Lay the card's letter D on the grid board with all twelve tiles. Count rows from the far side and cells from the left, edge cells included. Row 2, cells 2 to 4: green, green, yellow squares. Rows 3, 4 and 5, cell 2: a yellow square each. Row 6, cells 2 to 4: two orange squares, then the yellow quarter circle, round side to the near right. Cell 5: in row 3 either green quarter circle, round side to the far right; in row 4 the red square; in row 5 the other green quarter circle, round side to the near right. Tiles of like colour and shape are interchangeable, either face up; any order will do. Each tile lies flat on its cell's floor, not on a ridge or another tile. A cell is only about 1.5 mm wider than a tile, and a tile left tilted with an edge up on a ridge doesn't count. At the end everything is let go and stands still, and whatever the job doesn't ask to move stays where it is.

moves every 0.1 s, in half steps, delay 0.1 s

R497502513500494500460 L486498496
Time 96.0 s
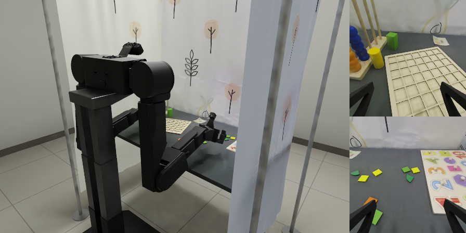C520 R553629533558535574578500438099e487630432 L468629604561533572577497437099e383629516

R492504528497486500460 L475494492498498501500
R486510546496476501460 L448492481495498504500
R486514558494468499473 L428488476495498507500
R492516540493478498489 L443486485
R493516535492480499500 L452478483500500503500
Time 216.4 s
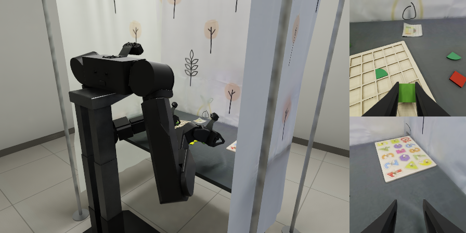C520 R552621496579545541546500411038e505617406 L502637595556549567575505434023e404627539

L466510581507480505500
L459512579505478506500
L453512581507476505500
L452514579507478505500
L449514579505478506500
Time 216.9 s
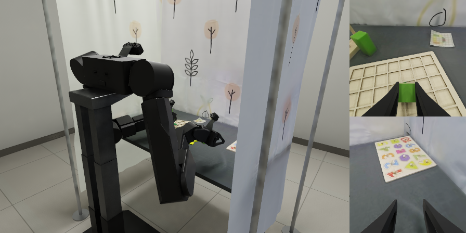C520 R552621496579545541546500411038e505617406 L496637611544545578585507448023e407625542

L448512575502478506500
L453510568502480506500
L460508555504484505500
L463514544499488506500
L463518536496488508500
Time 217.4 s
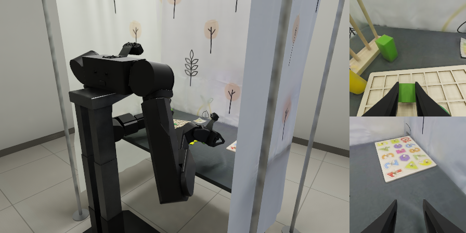C520 R552621496579545541546500411038e505617406 L489637623532544584591509460023e409624546

L464516535498488507500
L469512531499490506500
L471512527497492505500
L471512524497492505500
L474508525500494503500
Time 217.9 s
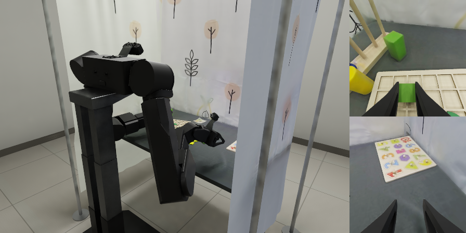C520 R552621496579545541546500411038e505617406 L486639627527547584593510465023e409623547

L476514518497494505500
L475520511492494506500
L481516511494496505500
L482508513
L483506514
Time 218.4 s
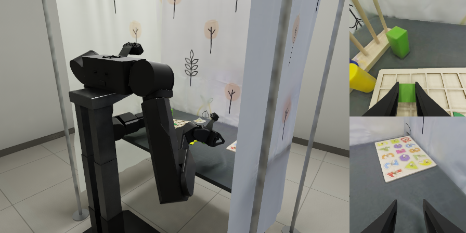C520 R552621496579545541546500411038e505617406 L484640628525550583593510466023e409623548

L482506515
L482506515
L482506515
L482506515
L482506515
L486504512
L494504505
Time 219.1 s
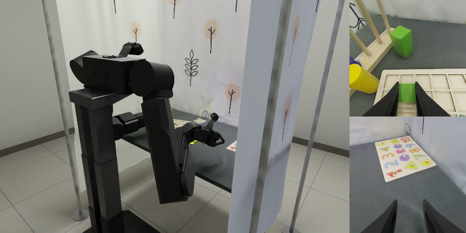C520 R552621496579545541546500411038e505617406 L483641629523551583594511467023e409623549

hold
hold
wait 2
L497506497497500503500
L496512493493500504500
L498510494494500502500
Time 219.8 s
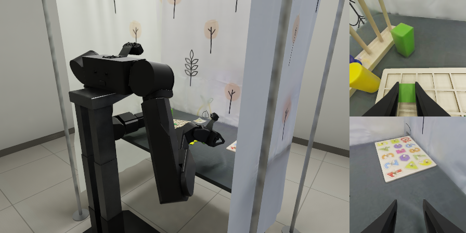C520 R552621496579545541546500411038e505617406 L482642629522553582594512467023e408623549

L498508494496500501500
L498510494494500502500
L496512493493500504500
L495512491491500502500
L498508494
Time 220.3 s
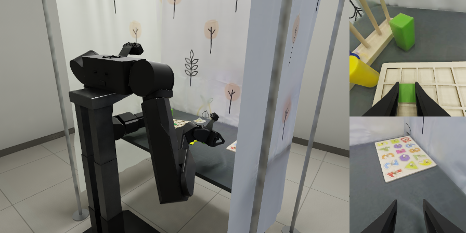C520 R552621496579545541546500411038e505617406 L481644628521557579594512467023e408623549

L501508494
L502508493
L502508493
L502508493
L502508493
L502508493
L502508493
L501508494
L501508494
L500504497
L500504497
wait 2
L502502496500504500500
L503500495500506500500
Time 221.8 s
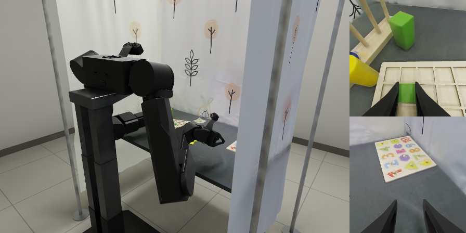C520 R552621496579545541546500411038e505617406 L482644628521558579594511467023e408623549

L503498495500508500500
L501498494500508500500
L498498494
L495500494
L495500494
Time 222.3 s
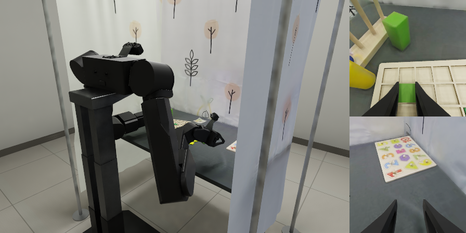C520 R552621496579545541546500411038e505617406 L483644627524559577592510463023e408622550

L495500494
L496500495
hold
hold
hold
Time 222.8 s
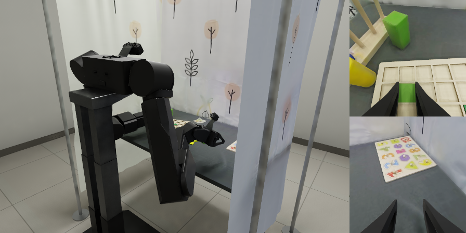C520 R552621496579545541546500411038e505617406 L482644627524559577592511463023e407623549

hold
L500500500500500500514
L500500500500500500508
hold
hold
L503498503
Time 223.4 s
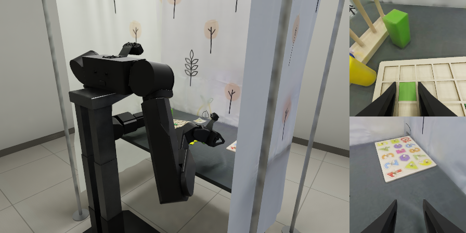C520 R552621496579545541546500411038e505617406 L482645626524559577592511462032e407623549

hold
L502492506506500498500
L505486509509500495500
L503486510510500497507
L503484510510500497507
L506482510512500495505
L507480512513502494500
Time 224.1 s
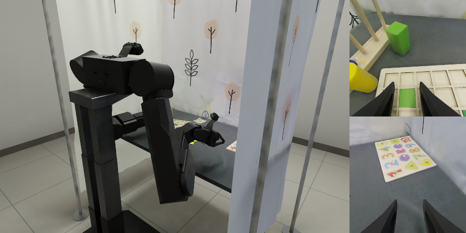C520 R552621496579545541546500411038e505617406 L483642628527552581592511462037e407623549

L535480502512512495500
L560482491507522496500
L547486494503516497500
L546488493502516499500
L565484487502524499500
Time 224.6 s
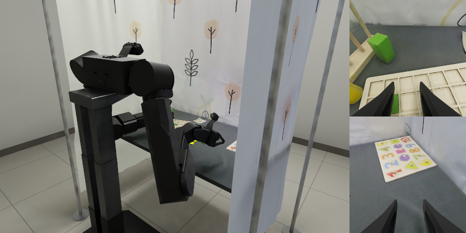C520 R552621496579545541546500411038e505617406 L491640626538547580587511452037e407623549

L559482490502520499500
L556484489499520498500
L566488479497526500500
L555486485500520500500
L551484486500520500500
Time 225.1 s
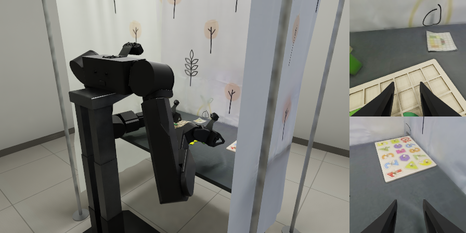C520 R552621496579545541546500411038e505617406 L505640619554548569574510434037e410621552

L562486474497526500500
L550486482500520500500
L547484482500520500500
L557488468498526501500
L543486480500520500500
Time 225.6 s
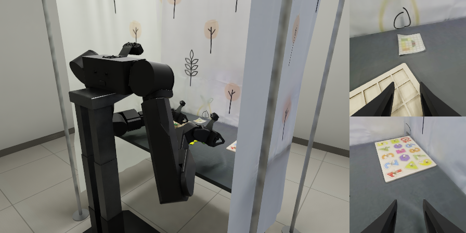C520 R552621496579545541546500411038e505617406 L517640610567551554559508419037e412619555

L542484478498520501500
L549488465498526501500
L539486478500518500500
L536486478498520501500
L546486459497528503500
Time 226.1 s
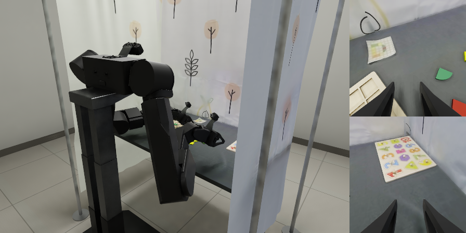C520 R552621496579545541546500411038e505617406 L526640600575554538541507409037e415617558

L535484479501518502500
L532482476500518500500
L538488458498528501500
L531486472501518502500
L524484482501514502500
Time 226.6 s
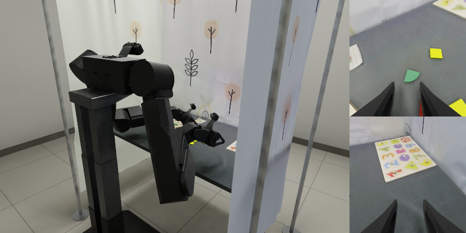C520 R552621496579545541546500411038e505617406 L532640589580557519520505402037e418614561

L525486471498520501500
L525486471498520501500
L519486489501510502500
L510492494501506507500
L505500493499506511500
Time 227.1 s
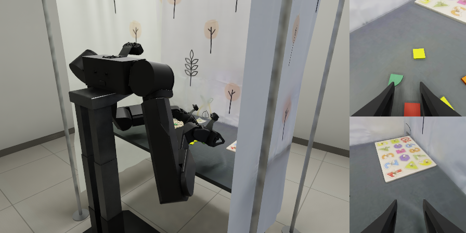C520 R552621496579545541546500411038e505617406 L534641582580560508506504400037e420612563

L506496495499506508500
L507494499499506506500
L508490501500504503500
L507492505499500506500e514496498
L504494507501500507500
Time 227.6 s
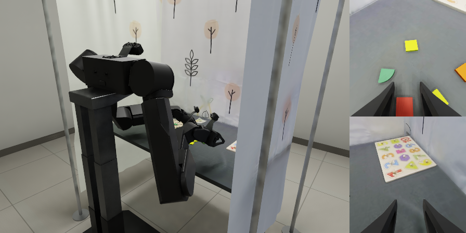C520 R552621496579545541546500411038e505617406 L533644579574567502501503400037e420612564

L505494509499498506500
L508492506
L512486505
L515484506
L515484506
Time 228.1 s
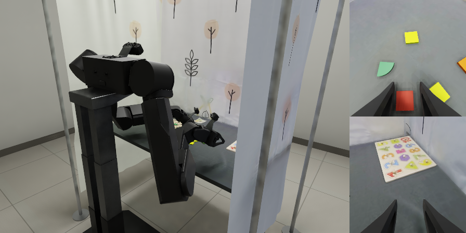C520 R552621496579545541546500411038e505617406 L531646579571571502501502400037e421612564

L515484506
L515484506
L515484506
L512484505
L508488504
L503496503
hold
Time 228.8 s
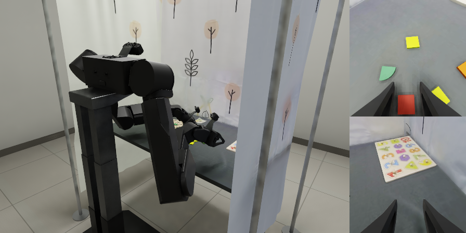C520 R552621496579545541546500411038e505617406 L533644580571570502501502400037e422611564

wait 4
L496502501499498506500
L491508502499498508500
L493506501498498507500
L493506501498498507500
L493506501498498507500
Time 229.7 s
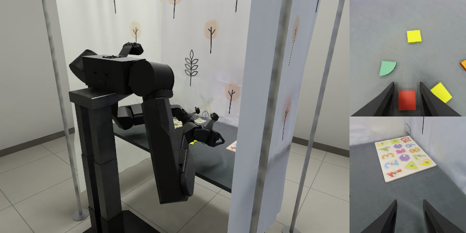C520 R552621496579545541546500411038e505617406 L531646580567574503502502400037e422611564

L493506498498500507500
L493504498497500505500
L494504499498498504500
L496504498500498503480
L496502498498500501480
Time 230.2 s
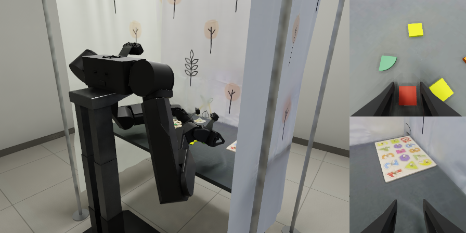C520 R552621496579545541546500411038e505617406 L529647580563577503503501400033e422611564

L496502498498502501490
L497502500500500500495
L496502501500500500495
L497502500498500501495
L504496499501500494505
L511490501501500489500
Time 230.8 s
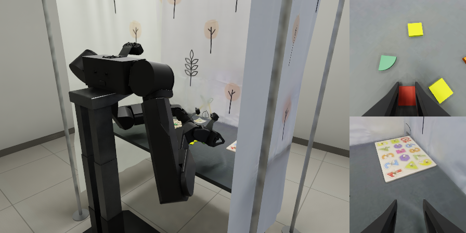C520 R552621496579545541546500411038e505617406 L530647580564577503503501400023e422611564

L521478501503502479500
L531470503504500471500
L526472509505492472500
L520476517507486474500
L506486523505478481500
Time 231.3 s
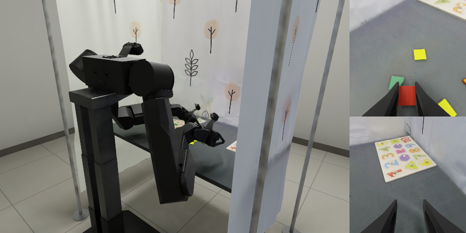C520 R552621496579545541546500411038e505617406 L537639584579561510508506400023e422612563

L489506527504470492500
L480514522501468494500
L478510521501468494500
L472504523503468495500
L470502523503468495500
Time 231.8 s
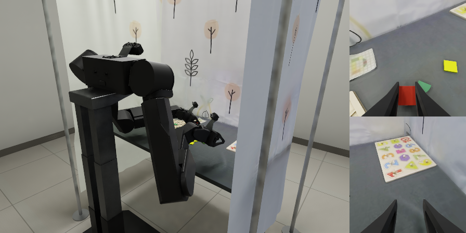C520 R552621496579545541546500411038e505617406 L534637595576553537537510408023e422615557

L463506521503468495500
L460508518502468496500
L453508518500468497500
L449506517502468496500
L445506515502466496500
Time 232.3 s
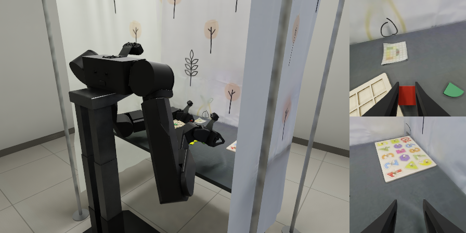C520 R552621496579545541546500411038e505617406 L525637605562548561564513425023e422619551

L442510509499466496500
L439510504499466496500
L434508505500466497500e485512479
L438510500500470497500e483510486
L451506497503478500500
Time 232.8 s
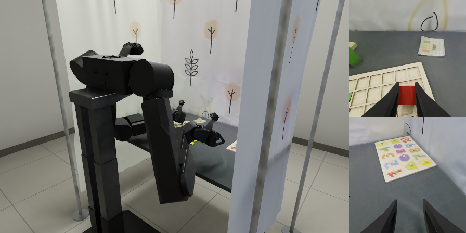C520 R552621496579545541546500411038e505617406 L509637611540545580586511451023e421623544

L454508494501482502500
L470512492498490501500
L477512488497492500500
L475512489496492501500
L476514486494492499500e486502502
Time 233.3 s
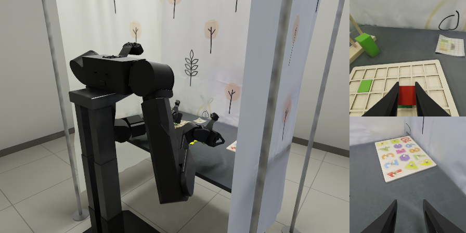C520 R552621496579545541546500411038e505617406 L502637612528544585592513463023e420623543

L474512488497492500500e484502506
L484510487497498503500
L479508497
L481510495498498504500
L479518494494498505500
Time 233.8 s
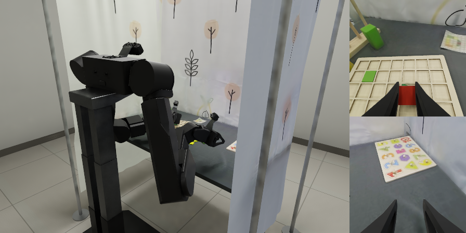C520 R552621496579545541546500411038e505617406 L499638610524548585594511468023e420623543

L484518493
L485512494e483500511
L486512496e483500511
L490506498
L492502499
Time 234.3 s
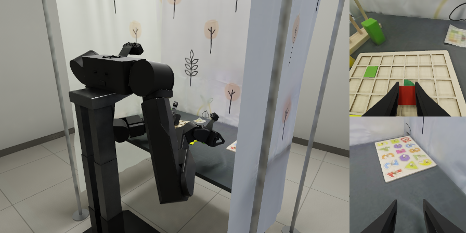C520 R552621496579545541546500411038e505617406 L498640609522550584594512468023e419623544

L493504498
L493504498
L493504498
L493504498
L492504496
L493502498
L493502498
L495504497
L495504497
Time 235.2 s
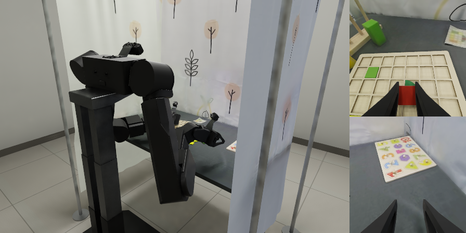C520 R552621496579545541546500411038e505617406 L497640610522550584594512468023e418623544

L495504497
L495504497
L495506497
L497506497
L499504498
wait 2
L501512494494500502500
L502518490490502503500
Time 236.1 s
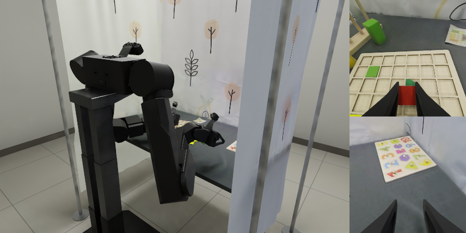C520 R552621496579545541546500411038e505617406 L497640609522550583594512468023e418623544

L504518489490504503500
L502510493494502502500
L499508496496500501500
L501510494496500501500
L501510494496502501500e496496514
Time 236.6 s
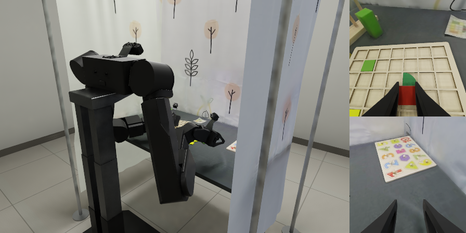C520 R552621496579545541546500411038e505617406 L497643608522556580593512466023e417623544

L501512492493502501500e494496515
L503504495
L506502495499502498500
L507502496
L503504497
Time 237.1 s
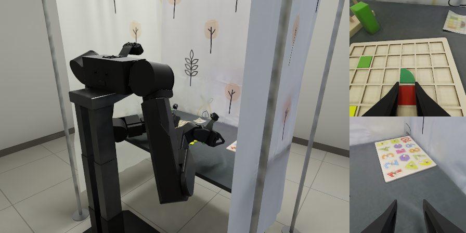C520 R552621496579545541546500411038e505617406 L497644606523558578593510465023e417623545

L503504497
L503504497
L503504497
L502504499
L502504496
L502502496
L502504499
L502504499
L502504499
L502502499
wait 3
L502502499498502501514
L502502499498502501508
hold
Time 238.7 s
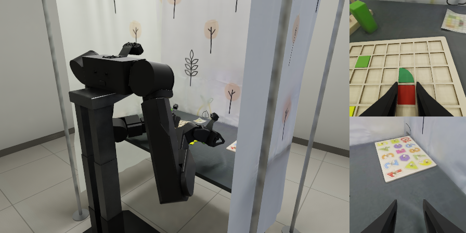C520 R552621496579545541546500411038e505617406 L498645605524559577593510463029e417623545

L497498503
L497498503
L497498503
L499492506506498498500
L501488510509498498500
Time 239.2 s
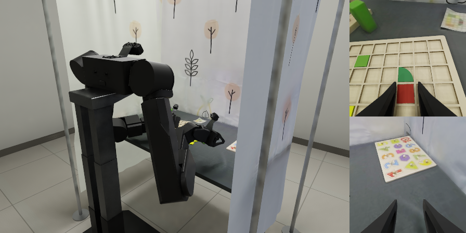C520 R552621496579545541546500411038e505617406 L498645605524558577592510463031e416623545

L502486509510500497507
L506482510512500495507
L506482510512500495505
L508480509512502495500
L532480494509510495500
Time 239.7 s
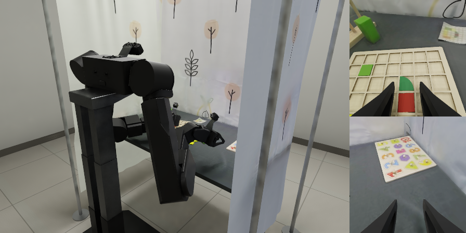C520 R552621496579545541546500411038e505617406 L499641608527550582593510464037e417623546

L556478479508518494500
L547482482505514496500
L549488475499514498500e519490513
L566488463495520497500e526488515
L568482466497522497500
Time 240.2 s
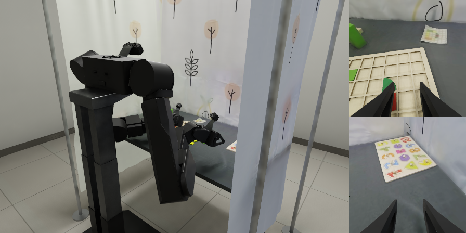C520 R552621496579545541546500411038e505617406 L507640602538548579587509452037e418622546

L563484466496520498500
L568488456494522499500
L567486455493520498500
L562484453493520498500
L563486450493522501500
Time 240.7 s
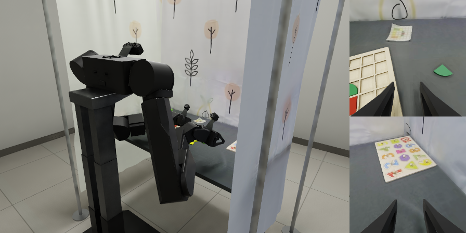C520 R552621496579545541546500411038e505617406 L520640592552553568577506436037e422621548

L558486454494520499500
L555484454494520499500
L549486456493518501500e527482517
L545486460494516502500e528482518
L536482475501514502500
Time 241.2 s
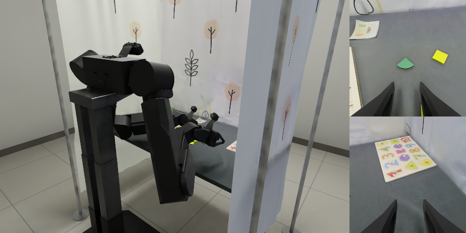C520 R552621496579545541546500411038e505617406 L531641579561559553564502423037e426619548

L522492482497508503500
L515502477492506506500
L515498480492506506500
L517494483495504504500
L518490487497504503500e518484516
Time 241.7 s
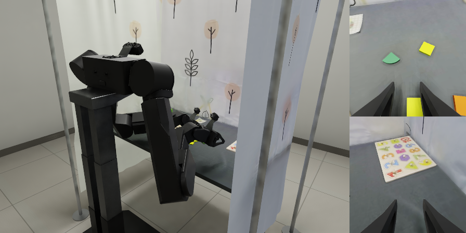C520 R552621496579545541546500411038e505617406 L532643574560565546559502419037e428618550

L518488490e517484517
L511488501501502502500
L501496507498498504500
L498500504497498505500
L502494506
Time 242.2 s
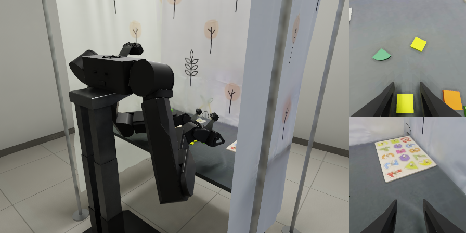C520 R552621496579545541546500411038e505617406 L533644571559570541557500418037e430617551

L506492508
L506490508
L506490508
L508490506
L506490508
L506490508
L508490506
L506490508
L506490508
L506490508
L506490508
L506490508
L506490508
L505494503
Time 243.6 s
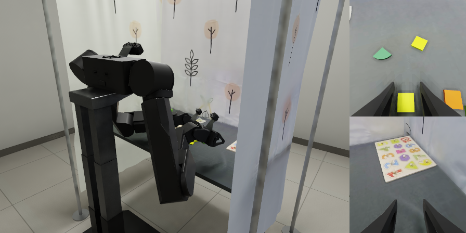C520 R552621496579545541546500411038e505617406 L533643571558570541557501418037e430616551

hold
hold
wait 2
L493508495495500507500
L486516493491498511500
L489512493492498509500
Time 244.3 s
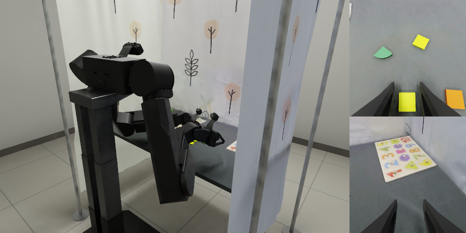C520 R552621496579545541546500411038e505617406 L532644571556573540558501418037e430616552

L493508495495500507500
L495506497495500504500
L495506494495500504500
L495504494495500504500e503492513
L495506494495500504500e503490516
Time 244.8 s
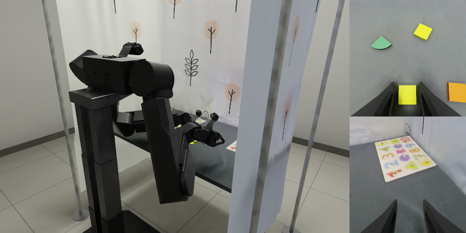C520 R552621496579545541546500411038e505617406 L530647570551578536559499419037e430616552

L495504497499502506480
L493504501500500503480
L496504501501502502490
L496504501500502500495
L496504501500500500495
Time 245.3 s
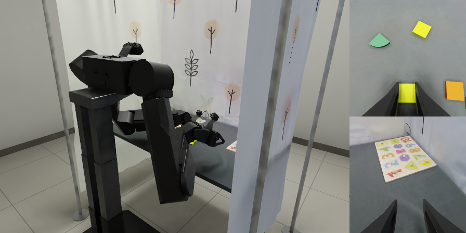C520 R552621496579545541546500411038e505617406 L530647569550579535559499419023e431614554

L494504502501500502495
L501498504505500496505
L508490509508502491500
L514480517514502486500
L519472526519500479500
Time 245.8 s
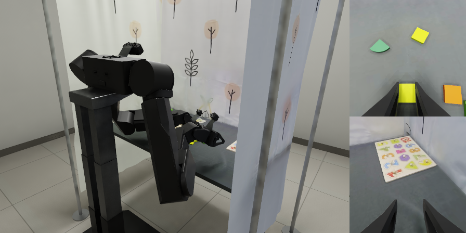C520 R552621496579545541546500411038e505617406 L532645570554575538558499419023e431614554

L510470544523494478500
L496472558522490479500
L474490569514484488500
L455506577509478498500
L454510572507478499500
